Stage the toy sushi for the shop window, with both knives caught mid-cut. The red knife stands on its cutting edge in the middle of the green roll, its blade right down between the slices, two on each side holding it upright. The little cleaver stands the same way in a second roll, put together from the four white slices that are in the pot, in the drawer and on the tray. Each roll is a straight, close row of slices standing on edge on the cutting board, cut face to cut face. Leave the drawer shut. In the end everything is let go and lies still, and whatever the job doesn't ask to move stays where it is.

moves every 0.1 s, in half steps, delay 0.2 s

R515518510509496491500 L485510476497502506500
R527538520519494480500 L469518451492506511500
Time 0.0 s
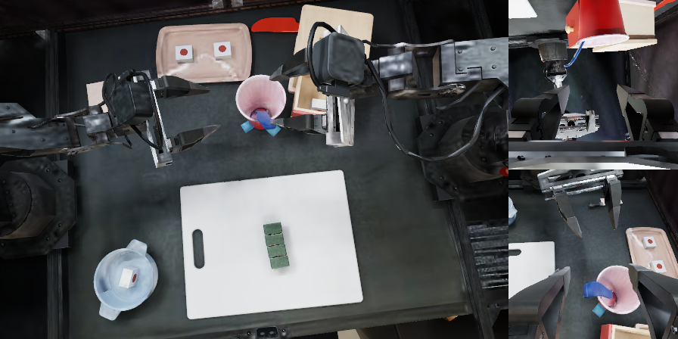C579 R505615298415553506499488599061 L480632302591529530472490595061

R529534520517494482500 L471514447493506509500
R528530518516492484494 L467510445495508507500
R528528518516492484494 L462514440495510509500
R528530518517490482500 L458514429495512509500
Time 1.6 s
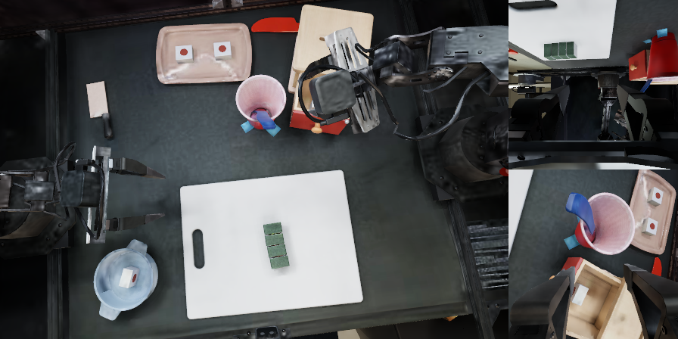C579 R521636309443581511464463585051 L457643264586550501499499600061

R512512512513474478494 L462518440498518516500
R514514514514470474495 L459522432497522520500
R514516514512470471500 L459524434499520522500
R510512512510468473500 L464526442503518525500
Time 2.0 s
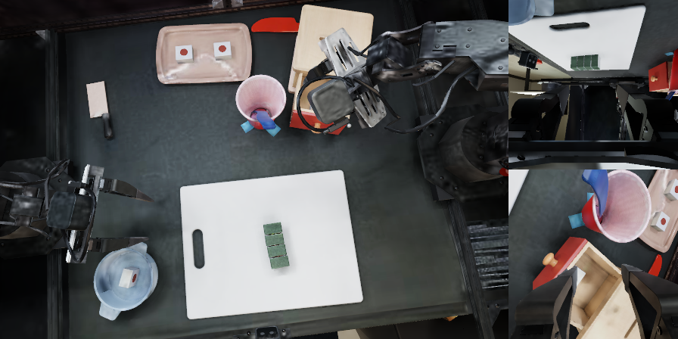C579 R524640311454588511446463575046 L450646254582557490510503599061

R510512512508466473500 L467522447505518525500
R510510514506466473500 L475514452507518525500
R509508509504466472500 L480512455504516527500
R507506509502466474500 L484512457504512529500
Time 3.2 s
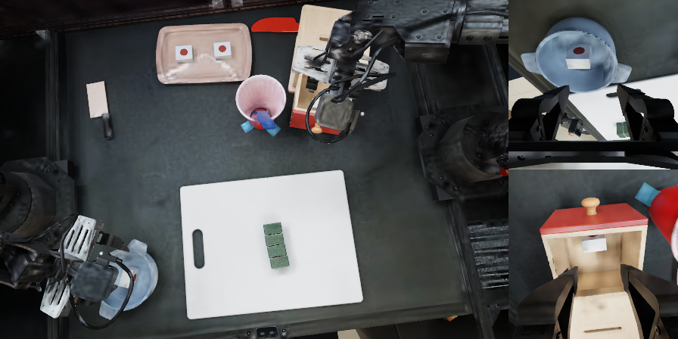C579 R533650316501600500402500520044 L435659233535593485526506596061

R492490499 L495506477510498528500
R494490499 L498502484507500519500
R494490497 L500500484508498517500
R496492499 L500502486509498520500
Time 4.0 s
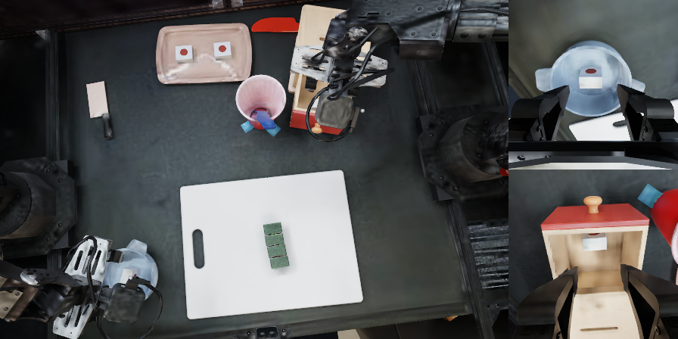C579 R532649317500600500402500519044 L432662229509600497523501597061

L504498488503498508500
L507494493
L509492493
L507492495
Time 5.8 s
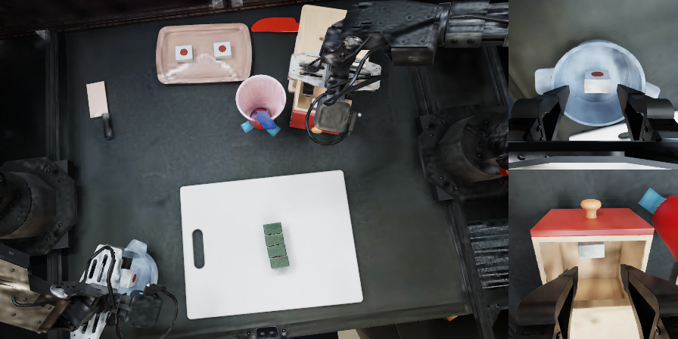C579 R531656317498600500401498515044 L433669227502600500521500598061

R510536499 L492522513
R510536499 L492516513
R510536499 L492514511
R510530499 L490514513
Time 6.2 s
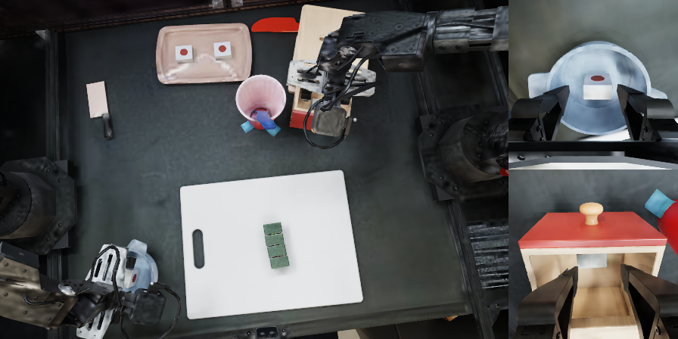C579 R531661317498600500401498515044 L433672226502600500521500598061

R512528500 L490512513
R512528500 L490510513
R510528499 L490510513
R512528500 L492510513
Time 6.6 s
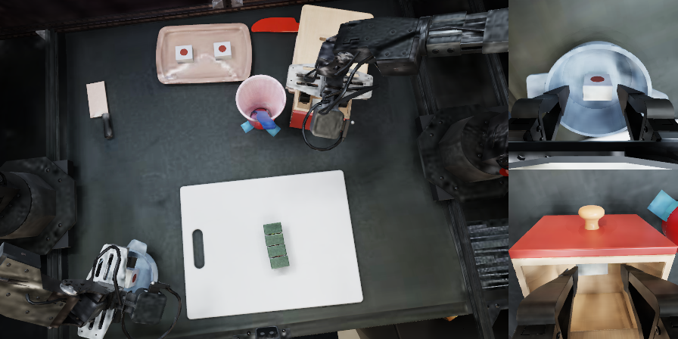C579 R531664317498600500401498515044 L433673227502600500521500598061

R512528500 L492508511
R512528500 L497504508
R512524502
R512522502
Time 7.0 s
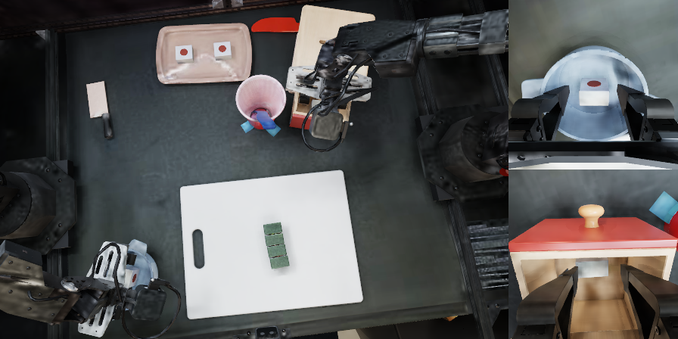C579 R531666317498600500401498515044 L432674228500600501521499598061

R512520502501498496460 L500500500502502500460
R510518501501498496460 L500498498500500500460
R508516503501500496467 L498500500500500500460
R508518503501500496486 L500498498500500500466
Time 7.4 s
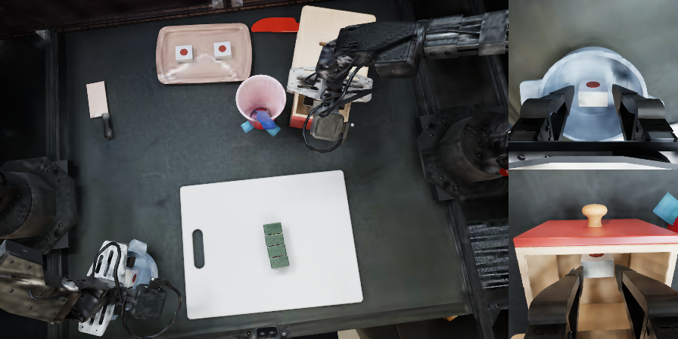C579 R532666316499600499401499515024 L432674228500600501521499598041

R508518501 L498500500502500500466
R508518501 L498500498500500500466
R510518501
R508518501
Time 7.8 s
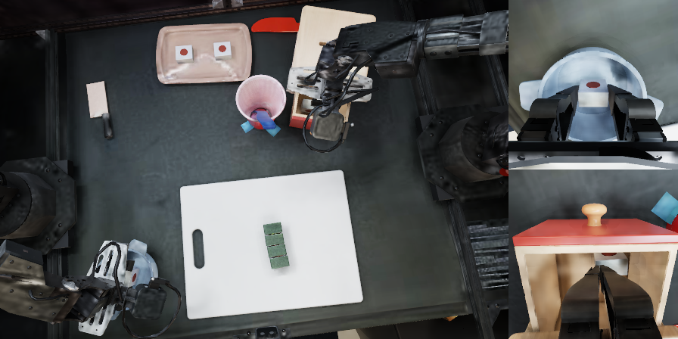C579 R532666317498600500401498515000 L432674228500600501521499598035

R510518501
R508518501
R508518501
R510518501
R508518501
R510518501
R508518501
R508518501
R510518501
R508518501
R510518501
R508518501
R510512501 L502476500
R508506501 L500452500
R510502501 L504426499500502498490
R508498501 L508412497498504498490
R508498503 L508422497498506498490
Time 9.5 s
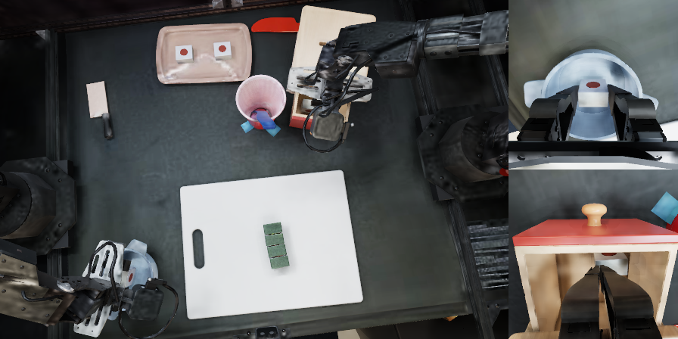C579 R532666317498600500401499515000 L431668229499600502521499598035

R506494501 L533438507498512498490
R508496501 L558448516498518498490
R506498501 L558460520498514498490
R506494503 L563480527500512498490
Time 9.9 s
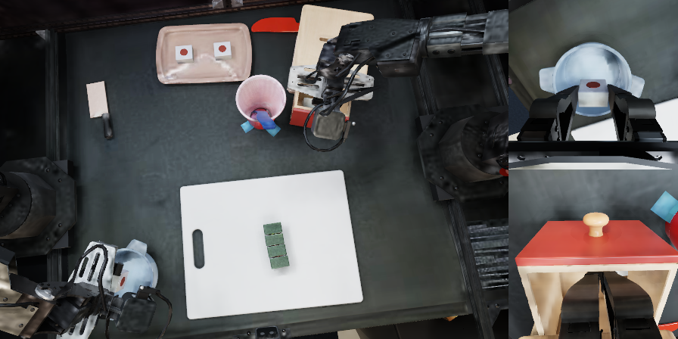C579 R532664317499600500401499515000 L434659229499600502528499596035

R502488502 L573490527500518498490
R499488504 L563494523500514498490
R497486504502500512518 L563496525498516498490
R495482503505500523518 L569498526498520498490
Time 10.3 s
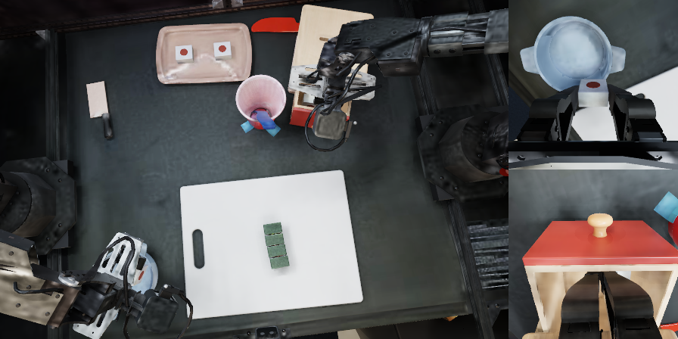C579 R533663316500600499401500515000 L444656233500600501538499593035

R497480504506500531531 L579498529498524498490
R502484502506502531520 L578498531500524498490
R504488503504502527522 L571496528498526498490
R504494503503502521513 L567496526500526498490
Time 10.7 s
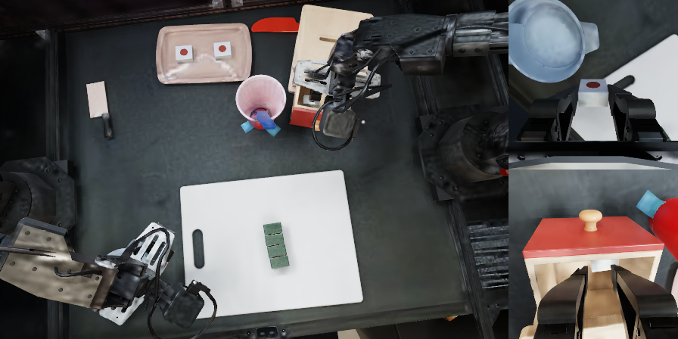C579 R531659317486599502402486514028 L454657237500600501551499586035

R506498501502502514507 L561496523498526498490
R506502501503502510500 L557498522498528498490
R508506501 L553498522498528498490
R508508499 L551498521498526498490
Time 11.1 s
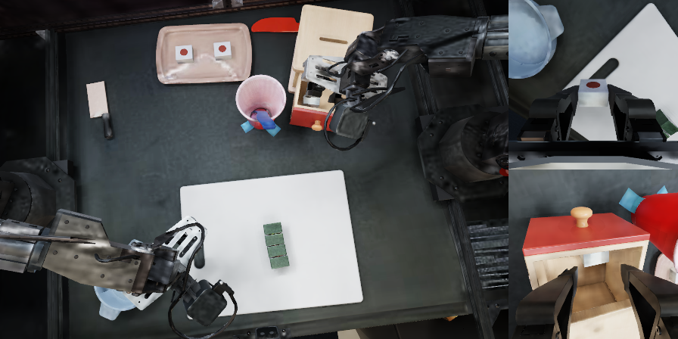C579 R530656317471596505405471513045 L465658242499600501568500574035

R506508499 L548498519499526496490
R508510499 L544500518498526498490
R508512499 L540502516498526498490
R506510499 L540500516499526496490
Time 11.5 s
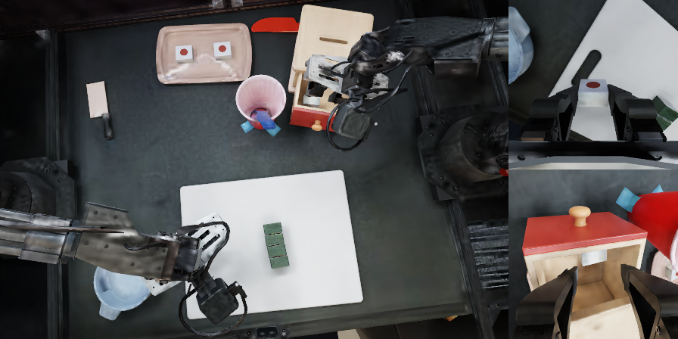C579 R531656317470595506406470513045 L472660244499600501580500560035

R504506501 L536502515499526496490
R502504500 L534500515499526496490
L532500515498526498490
L531500512498524498490
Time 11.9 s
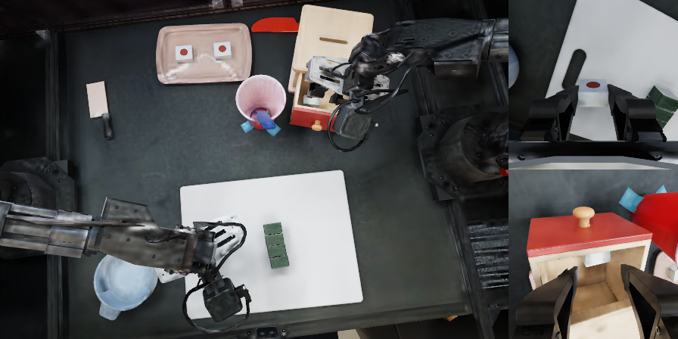C579 R531657317471595506406470513045 L476661246499600501588500547035

L525498510499516496490
L521496507499514496490
L521498509499516496490
L521496509499514496490
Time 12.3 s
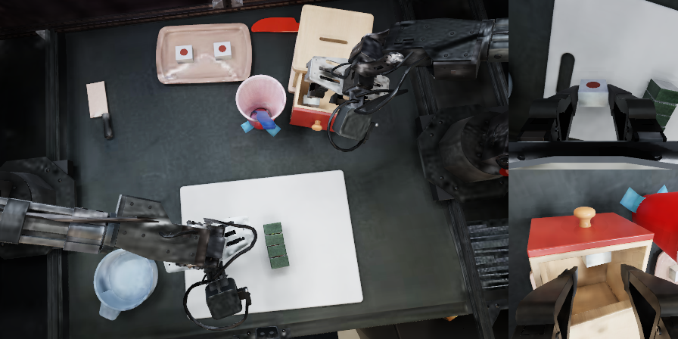C579 R531657317471596505405471514045 L479664247499600501594501533035

L519496509499516496490
L523498509499520496490
L517496508498514498490
L515490506
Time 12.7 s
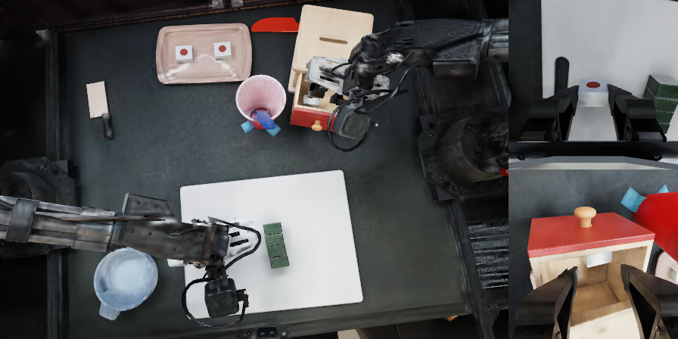C579 R531657317471596505405471514045 L481665248499600501597501523035

L511488506
L512488504
L510488503
L509488505
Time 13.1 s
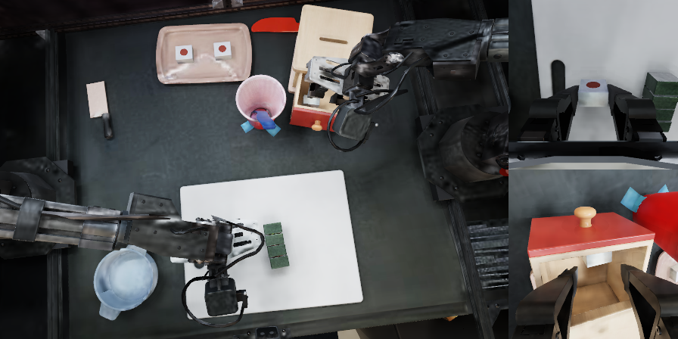C579 R531657317471596506405471514045 L482666248499600500598501518035

L508490503
L504494503
L504492501
L502494500
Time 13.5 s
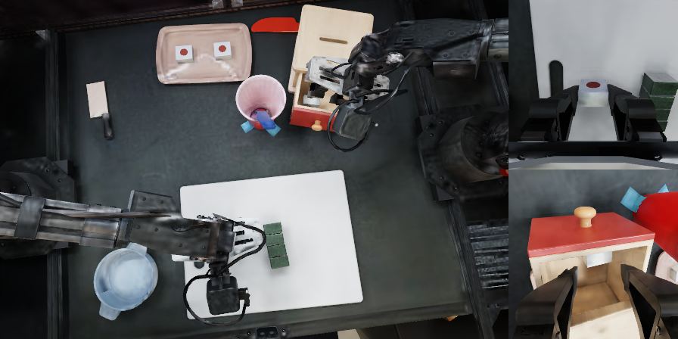C579 R531657317471596506405471514045 L483665249500600500598500519035

L502496500
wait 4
R497508508498504502500 L500510500
R490516513497506504500 L500522500
R490520511 L500532500
R491520507 L494540501
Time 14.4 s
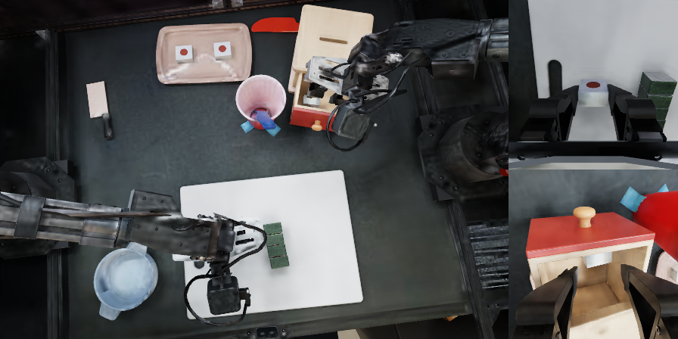C579 R531659318471595505406470516045 L484665248501600500598499519035

R494520501 L490546503
R492520501 L486548502
R494518501 L488536502
R494518501 L488528502
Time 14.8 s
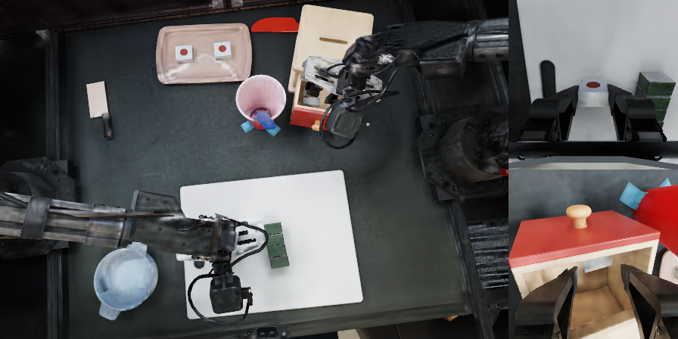C579 R530662319470595505406470518045 L485668248503600499598497519035

R494518499 L486524502
R494516499 L486524502
R496516497 L486524502
R498512498 L490516501
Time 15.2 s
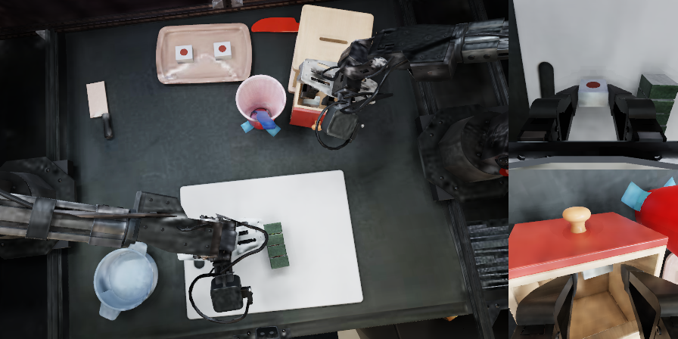C579 R528665319470595505406470518045 L484670248503600499598498519035

R502512498 L494508499
R503510496500498498500 L496504499
R509508495499498492500
R511502495498498486500
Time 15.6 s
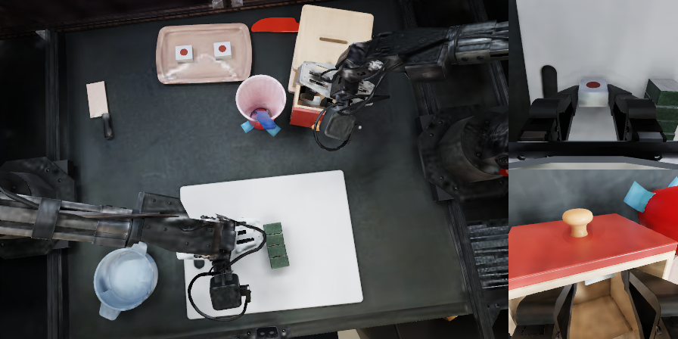C579 R528667319470595505406470518045 L483672249500600500598500519035

R511496495497498479500
R511494495495498477500
R511492495495498475500
R509490495496498473500
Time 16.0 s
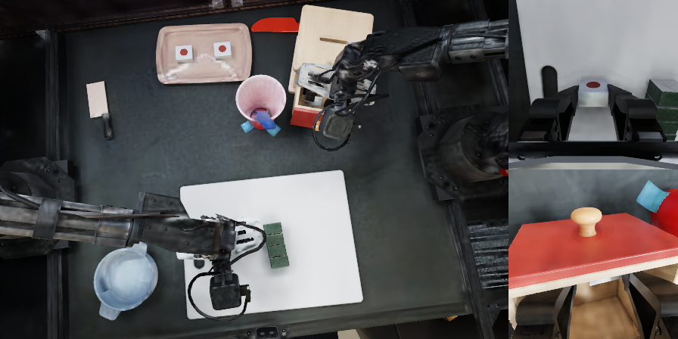C579 R531668319481598503404481518045 L483672249500600500598500519035

R505490495496498473500
R505490495495498475500
R498494498498498486500
R494496499
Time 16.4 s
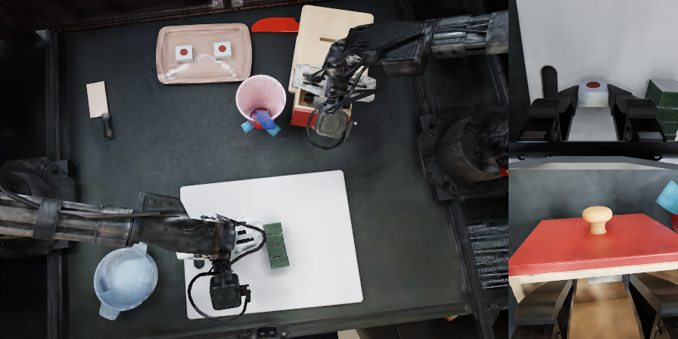C579 R533668318496600500402496519045 L483672249500600500598500519035

R490500499
R488500498
R490498499
R490496499
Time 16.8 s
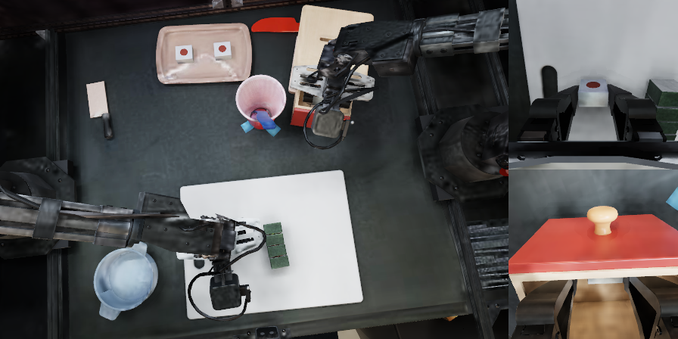C579 R534669318502600499402502519045 L483672249500600500598500519035

R490494499
R490494497
R492494497
R492494497
R492494499
R494494501
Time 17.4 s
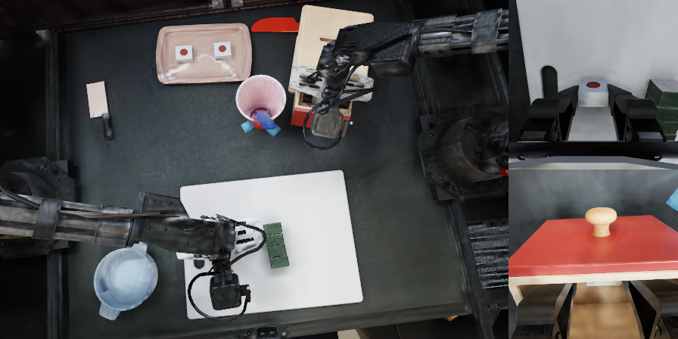C579 R534669318501600499402502518045 L483672249500600500598500519035

R494494499
R498496502
hold
hold
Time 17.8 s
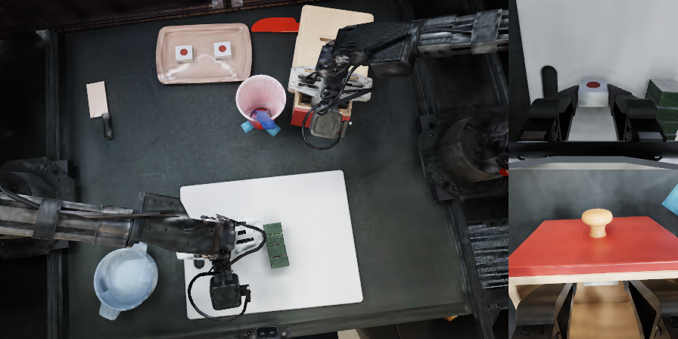C579 R533668318501600500402501518045 L483672249500600500598500519035

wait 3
R500498500500500500460
R500498500500500500460
R500500500500500500466
R500500500500500500466
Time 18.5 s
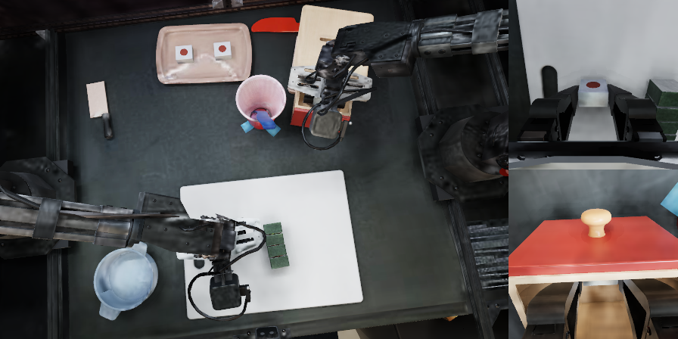C579 R533668318500600500402501518035 L483672249500600500598500519035

R500500500500500500466
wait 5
L500500500500500498516
L502500500500500498516
L500498500500500498514
hold
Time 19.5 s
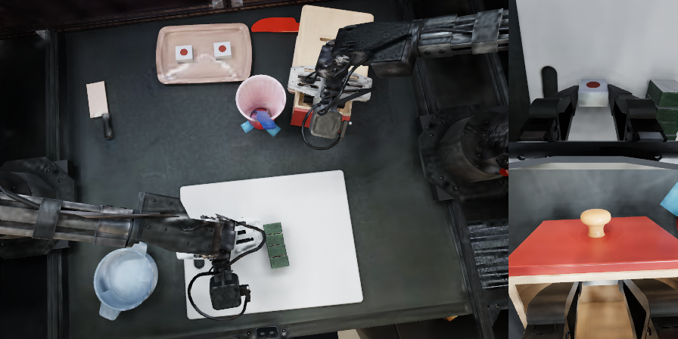C579 R533668318500600500402500518035 L483672249501600500598499519048

L502496500
hold
L502496498
R500478502 L502476500
R500456500 L500458500
R500434500 L501426504498496498500
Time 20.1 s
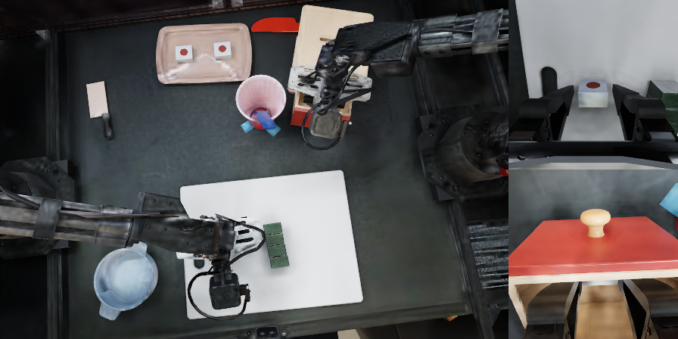C579 R533668318500600500402500518035 L483672249501600500598499519049

R502424500 L503404507497494493500
R504422501 L501420535493488489500
R504420501 L493448562492486487500
R502420500 L486470583492484487500
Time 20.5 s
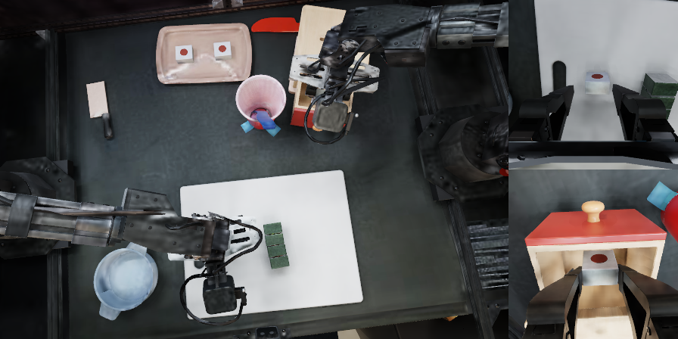C579 R533657318500600500402500518035 L481662249501600499598499520049

R504444501 L487484565493488491500
R495462479500498500490 L485492563493488491505
R492472458500496500490 L481498566493488491505
R489470438 L479500578492486489500
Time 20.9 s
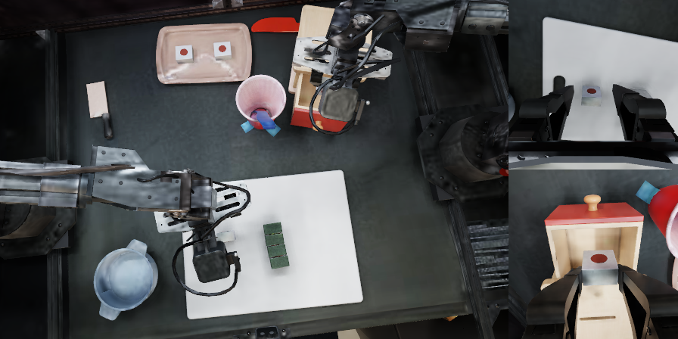C579 R533644318500600500402500518035 L479657262508600495596494529051

R491478452 L485498564493488491500
R485494447500496498490 L483500564493486491500
R478506440 L481504566491486491500
R474512426500494498490 L477504578490484488500
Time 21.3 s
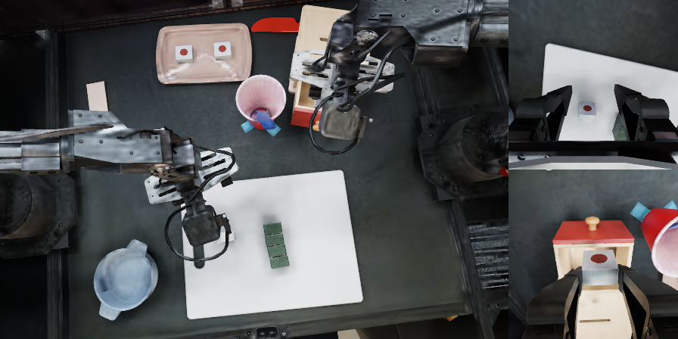C579 R531640308500600500401500516035 L476657273514599492593490536054

R480512443 L483502564493486491500
R479516447 L483502564493486491500
R474518444498498498490 L483504564491488491500
R469520435500496498490 L479504578490484488500
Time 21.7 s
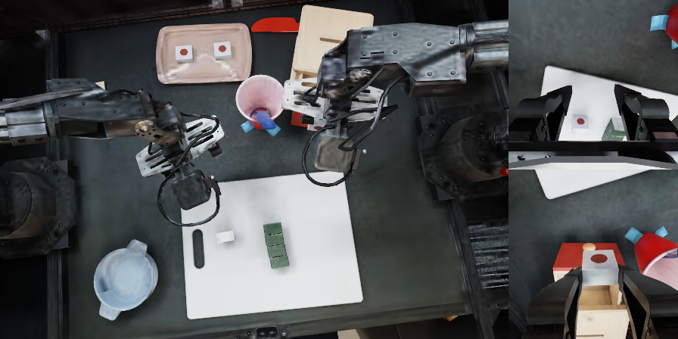C579 R527641297500600500401500513035 L472657285520597489589486543054

R477516450 L483502562493486491500
R473514452500496498490 L484504558491484491506
R467518451500496498490 L481504562490484488506
R465518447 L480506570490482486500
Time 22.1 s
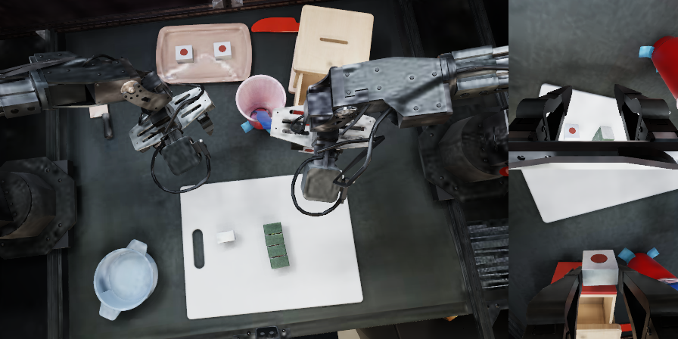C579 R523642288500600500401500511035 L469658295526596487585483550055

R462518442500494498490 L475508577488478486500
R456518441 L477510576486478486500
R466516457 L481514560487482490500
R464518456500494498490 L481516560486480488500
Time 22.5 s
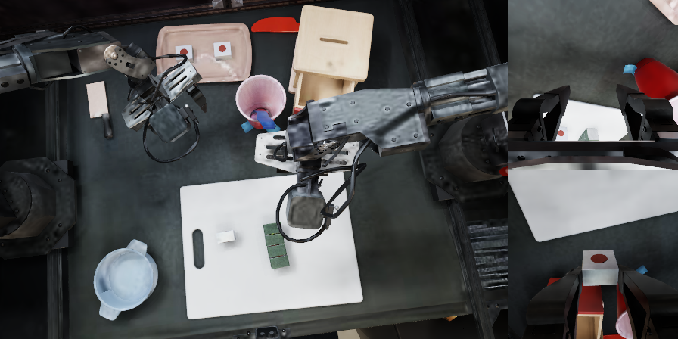C579 R516644279500600500400500508035 L466657307536592486578479558059

R456518453500494498490 L484516566484476484500
R450520451500494500490 L481514574482472481500
R450518451500494500490 L479514576482470481500
R451518459500492500490 L484512570482472481500
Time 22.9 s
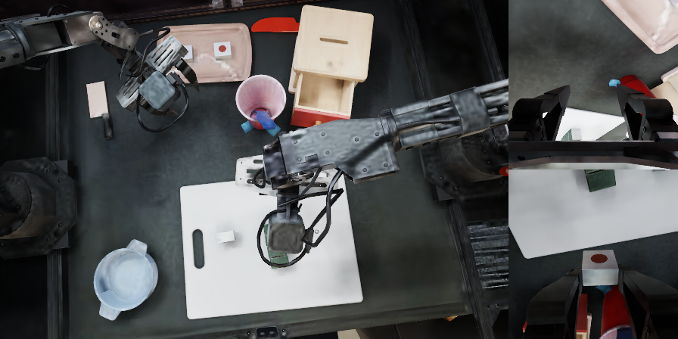C579 R509647270500600499400500505035 L463659318546588484569477569059

R454520465500494498490 L487512565483474479500
R458520470502492498490 L489510561483472479500
R459520474502492498490 L490510557483472479500
R461516476500492500490 L492508553483472477500
